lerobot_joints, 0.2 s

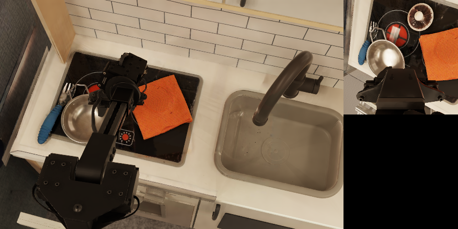R joints 5 13 21 20 62 -26, 297 83 71, -11 29 -95, 34 -89 -31, 32. Camera 2 -102 872, 36 9 -93, 24 -97 0
{"j1.pos": 5.4, "j2.pos": 12.8, "j3.pos": 20.8, "j4.pos": 19.7, "j5.pos": 61.6, "j6.pos": -25.9, "grip.pos": 63}

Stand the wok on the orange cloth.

{"j1.pos": 5.5, "j2.pos": 13.4, "j3.pos": 22.6, "j4.pos": 20.3, "j5.pos": 58.7, "j6.pos": -26.4, "grip.pos": 62}
